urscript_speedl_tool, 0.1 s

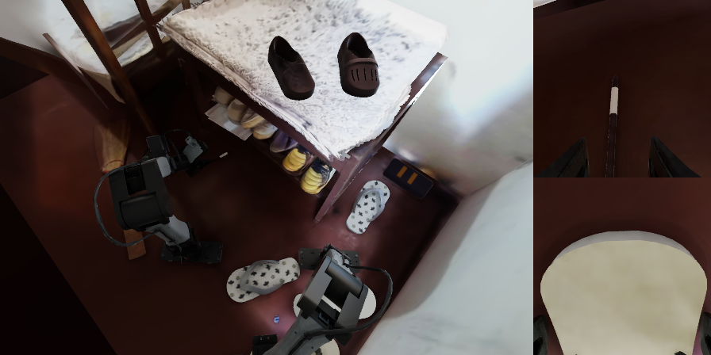R 21 856 -137, 10 100 -1, -8 2 100, 94. L -215 786 503, 61 55 58, 60 16 -78, 39. Camera 871, 2 88 47, 100 -2 0

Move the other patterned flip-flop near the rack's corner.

speedl(in_tool([-0.004, 0.034, -0.145, 0.28, 0.04, -0.08]), a=5) # right
rq_move(11) # right
speedl(in_tool([-0.034, -0.024, 0.009, 0.03, 0.04, -0.14]), a=5) # left
rq_move(155) # left
